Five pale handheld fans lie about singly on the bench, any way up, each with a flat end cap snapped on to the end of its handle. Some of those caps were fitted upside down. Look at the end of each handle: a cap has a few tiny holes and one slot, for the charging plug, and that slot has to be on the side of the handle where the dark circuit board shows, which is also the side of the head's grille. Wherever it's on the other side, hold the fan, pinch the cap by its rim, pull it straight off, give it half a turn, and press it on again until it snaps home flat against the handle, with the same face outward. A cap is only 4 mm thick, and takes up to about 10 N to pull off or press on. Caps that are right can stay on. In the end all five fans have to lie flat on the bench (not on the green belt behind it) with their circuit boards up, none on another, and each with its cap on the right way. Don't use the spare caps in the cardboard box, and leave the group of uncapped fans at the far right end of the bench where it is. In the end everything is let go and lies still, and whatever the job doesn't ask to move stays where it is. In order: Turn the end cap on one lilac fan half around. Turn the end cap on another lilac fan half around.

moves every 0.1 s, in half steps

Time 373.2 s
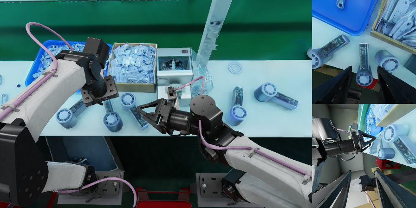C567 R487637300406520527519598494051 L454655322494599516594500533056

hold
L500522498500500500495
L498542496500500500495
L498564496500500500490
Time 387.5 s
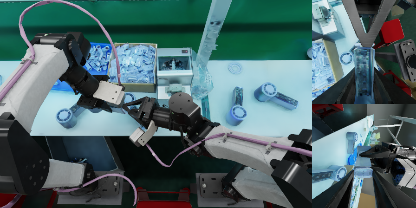C567 R475635305409524535477403508039 L465642307543589483469497405030

R500494498 L520490496
R500494498 L523490494
R498492498 L523490492
R498492498 L521490492500500494490
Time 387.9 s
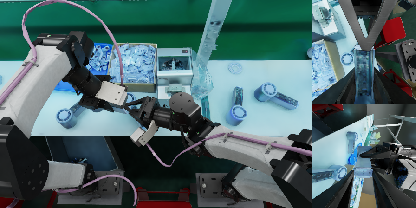C567 R476635305409524535478403509039 L466642307541590485469498405030

R498492498 L515490493500498494490
R498492500 L515492493500498494490
R498492500 L515492493500500494490
R498492500 L515492493500500494490
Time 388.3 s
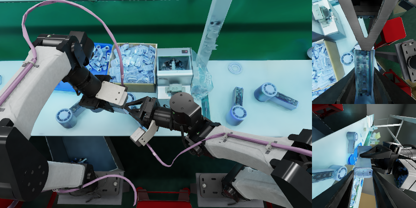C567 R476635305409524535478403509039 L466642307541590485470498405030

R498494500 L515492493500500494490
R498494502 L515492493500502494490
R498496502 L512494495499502494490
R498496502 L512496495499502492490
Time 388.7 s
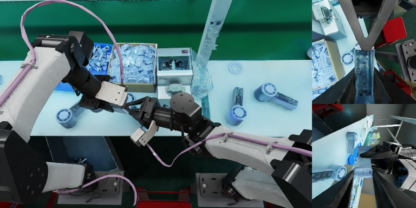C567 R476635305409523535478403508039 L466641307541590486470499405030

R498496502 L514496495499502492490
R498496502 L514496495499502492490
R498496502 L514496495499502492490
R498496502 L512496495499502494490
R498496502 L512496495499502494490
R498496502 L512496495499502492490
R498496502 L512496495499502492490
R498496502500500500532 L504498498499502492490
R498496502500500500532 L494500501499502494490
R500500502498500500519 L471504510
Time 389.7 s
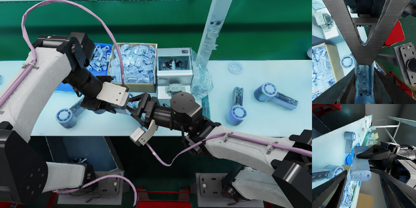C567 R475633305408520535480402505069 L468641305545588484469498405030

R502510500 L446510522
R529510490494500496500 L450512522
R558504483494502496500 L460510521503502506490
R570510474495500494500 L473506516505504506490
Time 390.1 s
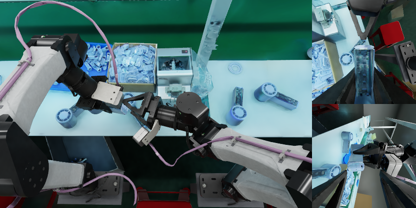C567 R479628304408516535483401502070 L465642306546587484470498405030

R568530474489500489500 L475504516505502506490
R542550479485496485500 L477504516505502506490
R523558484483496485500 L477504516503502506490
R511556489483498487500 L479504514503500506490
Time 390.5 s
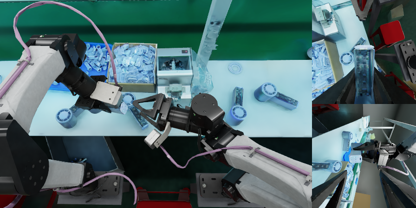C567 R485627302408516534483401501070 L464642307546587484469499405030

R509550491485500487500 L483502513503500506490
R510546495487502489500 L485506511501484508490
R508544495487502489500 L487508513499466510490
R508536497489502491500 L486514519495436512490
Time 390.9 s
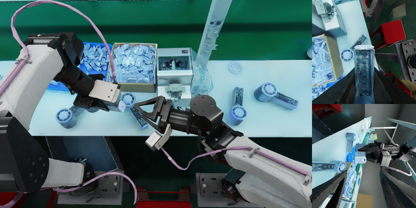C567 R485630301408520534480402504070 L462642308545588485473498404030

R506524499493502493500 L486520519493414513490
R504512500 L486524521491398513490
R502506502 L486524529491390515490
L485524535491384515490
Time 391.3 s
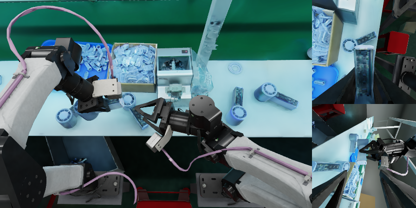C567 R486633300409524533478403508070 L460646310541591500522491403030

L485526539491382515490
L485526537493380515490
L485524537493380515490
L483524539495380516490
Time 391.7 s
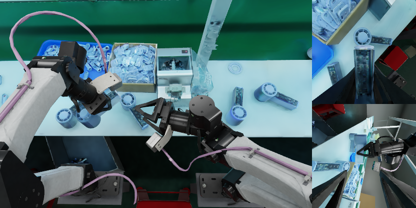C567 R486633301409524533477403508070 L459650313529595511569487429030

L481522541497378516490
L479522540497378516490
L479522538497376516490
L479526536497376518490
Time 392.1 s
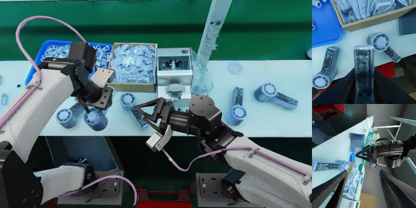C567 R486633301409524534477403508070 L456653316512598516597492477030

L479528536497376518490
L481556535501396516490
L481580537507414515490
L485588533511442511490
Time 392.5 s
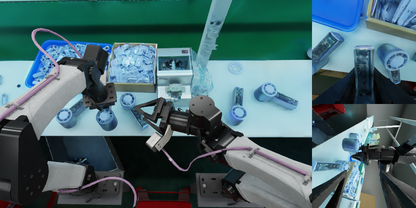C567 R486633301409524534477403508070 L454663319498599511597499523030

L490588523511464509490
L496562524514480505490
L498544528516488503490
L500524528516492503490
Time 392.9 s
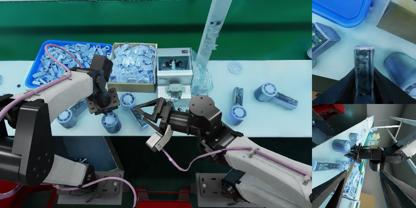C567 R486633301409524534477403508070 L454672319496599510595500532030

L498516520514494505490
L497510514510496505490
L495508510508496505490
L496508506508496505490
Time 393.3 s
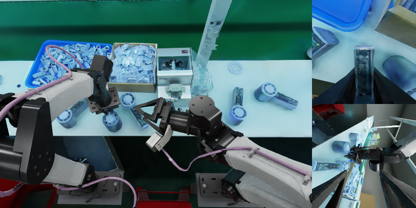C567 R486633301409524534477403508070 L454673321496599513594499533030

L496508506505496506490
L498506504506496504490
L500502506504498504490
L498502504
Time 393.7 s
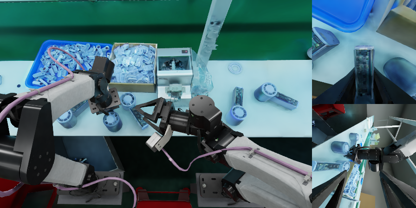C567 R486633301409524534477403508070 L453674321494599515594501534030

hold
hold
hold
hold
L500502498500500500515
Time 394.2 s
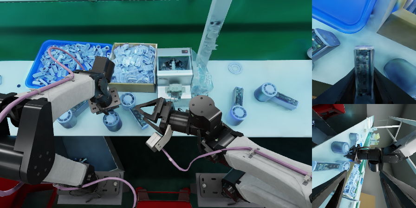C567 R486633301409524534477403508070 L453674321493599516594501534030

L500500498500500498515
L500500498500500498514
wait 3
L502476500
L502454500
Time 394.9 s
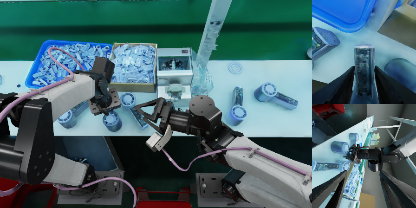C567 R486633301409524534478403508070 L453675321493599515594501534044

L504414504
L503380508
L504368504
L501376492
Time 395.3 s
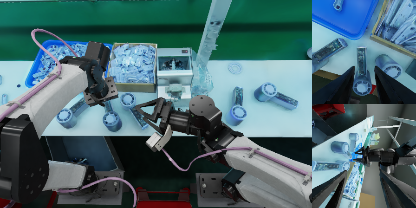C567 R486633301409524534478403508070 L454657325494598520594499534044

L500410478490500501500
L498436474488500501500
L498464476490500501500
L497478482494500500500
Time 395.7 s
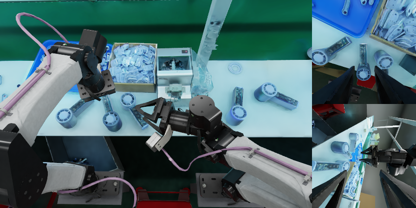C567 R486633301409524534478403508070 L453649323493598516594501534044

L499482490
L500482496
L502482498
L504482500
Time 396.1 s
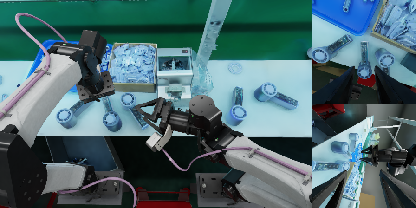C567 R486633301409524534478403508070 L453649321493599515594501534044

L504484502
L502488504
L502496502
hold
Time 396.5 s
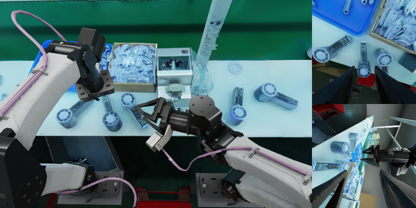C567 R486633301409524534478403508070 L453647322494598516594500534044

hold
hold
hold
hold
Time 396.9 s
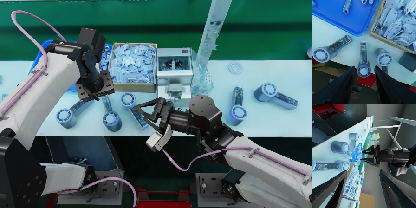C567 R486633301409524534478403508070 L454647322494599516594500534044

hold
hold
hold
hold
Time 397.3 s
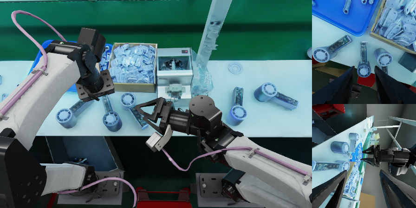C567 R486633301409524534478403508070 L454647322494599516594500534044

hold
hold
hold
hold
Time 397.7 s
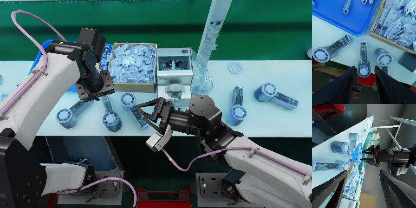C567 R486633301409524534478403508070 L454647322494599516594500534044

done
